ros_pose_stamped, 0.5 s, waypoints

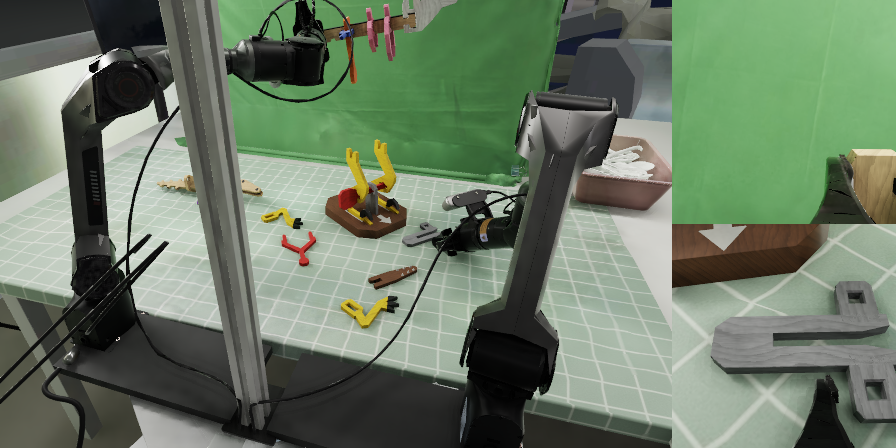R 406 -210 11, 57 57 -59, 71 -71 0, 47. L 468 107 386, 95 30 -1, -5 20 98, 24. Camera -390 -207 531, 81 25 -54, 29 -96 0
right_pose: {position: {x: 0.4058, y: -0.2097, z: 0.0105}, orientation: {x: -0.824, y: -0.342, z: -0.418, w: 0.174}}
right_gripper: {position: 0.0472}
left_pose: {position: {x: 0.4683, y: 0.1071, z: 0.3860}, orientation: {x: 0.360, y: 0.613, z: 0.522, w: 0.471}}
left_gripper: {position: 0.0236}

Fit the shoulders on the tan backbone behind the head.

right_pose: {position: {x: 0.4079, y: -0.2069, z: 0.0095}, orientation: {x: -0.822, y: -0.343, z: -0.419, w: 0.176}}
right_gripper: {position: 0.0464}
left_pose: {position: {x: 0.4682, y: 0.1071, z: 0.3861}, orientation: {x: 0.360, y: 0.613, z: 0.522, w: 0.471}}
left_gripper: {position: 0.0000}
